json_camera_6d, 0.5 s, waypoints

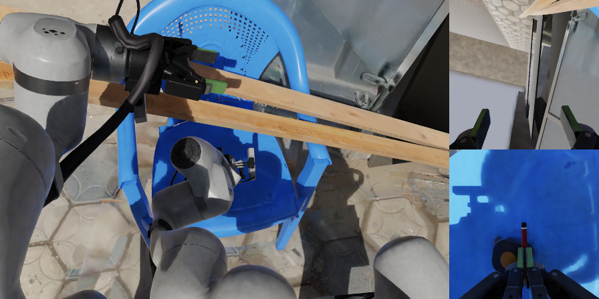R 3 71 1112, 24 18 95, 8 97 -21, 6. L -6 -139 688, 94 8 34, -19 -71 68, 91. Camera 1024, 5 -47 -88
{"right": {"position": [0.003, 0.071, 1.112], "rotation": [0.966, -0.125, -0.224, 0.078, 0.975, -0.209], "gripper": 0.006}, "left": {"position": [-0.006, -0.139, 0.688], "rotation": [-0.301, 0.699, 0.648, -0.186, -0.710, 0.679], "gripper": 0.091}}

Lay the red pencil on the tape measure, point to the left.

{"right": {"position": [-0.012, 0.046, 1.116], "rotation": [0.955, 0.010, -0.296, -0.053, 0.989, -0.139], "gripper": 0.000}, "left": {"position": [-0.006, -0.139, 0.687], "rotation": [-0.302, 0.697, 0.650, -0.187, -0.712, 0.677], "gripper": 0.091}}
